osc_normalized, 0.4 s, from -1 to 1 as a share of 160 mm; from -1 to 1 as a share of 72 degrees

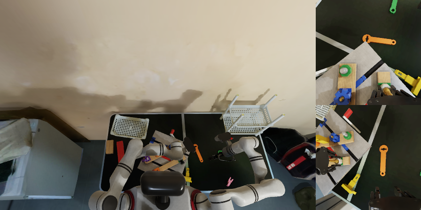R 265 -336 152, -1 33 -94, 38 -87 -31, 41. L 268 -128 108, 8 -16 -98, -90 -45 0, 25. Camera -12 21 1329, 50 0 -87, 0 -100 0

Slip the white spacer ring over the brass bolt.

[0.000, 0.000, 0.000, 0.000, 0.000, 0.000, -0.32, 0.003, 0.000, 0.007, 0.000, -0.001, -0.002, -0.20]
